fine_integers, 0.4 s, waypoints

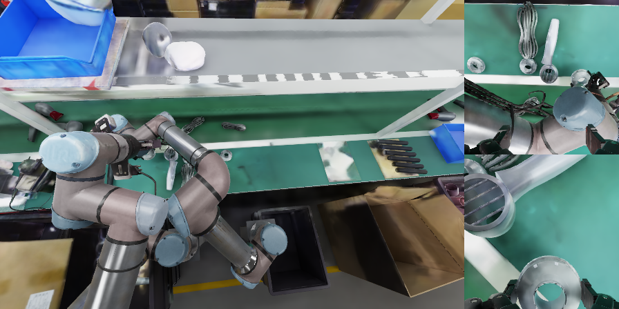R 495 407 95, 0 0 -100, -71 71 0, 75. L 370 269 436, 50 -2 -87, -1 100 -3, 87. Camera 72 4 988, 39 -9 -92, -9 -99 6
49466,40658,9521,-12018,29022,-21,7528,37030,26865,43556,-233,26172,-329,8700

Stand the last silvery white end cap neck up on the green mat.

49160,41961,4795,-12013,29044,-22,3525,37031,26866,43557,-232,26172,-329,8760
